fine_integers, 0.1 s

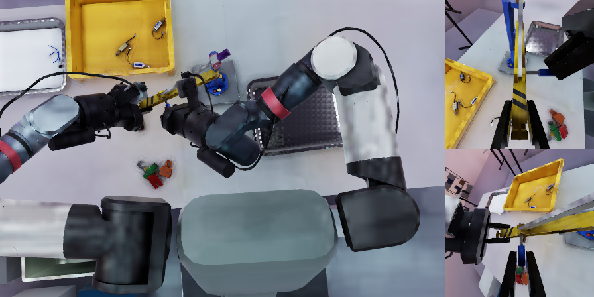R 278 167 245, 49 59 -65, 30 -81 -51, 11. L 305 239 216, 25 -66 -71, -93 -36 0, 20. Camera 64 52 1138, 11 -1 -99, -8 -100 0
27847,16731,24549,-23975,-1729,-7740,1126,30537,23852,21640,21080,-14474,8763,1995

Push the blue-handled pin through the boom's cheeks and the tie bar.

28452,16965,24633,-23955,-1693,-7760,0,30522,23833,21649,21085,-14471,8752,0
